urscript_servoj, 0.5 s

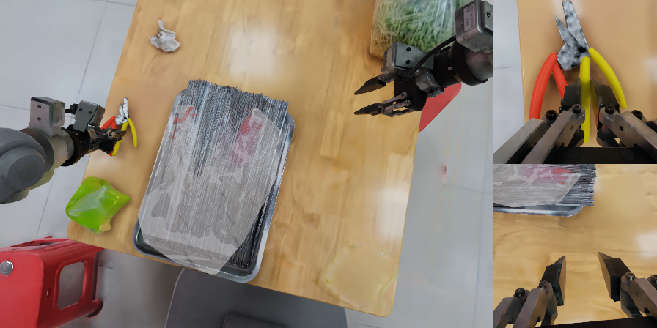R joints 8 54 -56 65 23 -11 -64, 535 -75 159, -9 49 -87, 99 16 -1, 38. L joints 62 -25 3 -92 -70 32 -12, 404 433 23, 43 -3 -90, -7 -100 0, 12. Camera 293 64 690, 15 8 -99, 23 -97 -5
servoj([0.1311, 0.9472, -0.9792, 1.1417, 0.4073, -0.1846, -1.1228]) # right
rq_move(144) # right
servoj([1.0881, -0.4373, 0.0444, -1.6086, -1.2239, 0.5523, -0.2146]) # left
rq_move(222) # left

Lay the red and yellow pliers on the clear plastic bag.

rq_move(142) # right
servoj([1.1028, -0.2914, 0.0368, -1.8849, -1.4600, 0.5703, -0.4400]) # left
rq_move(255) # left
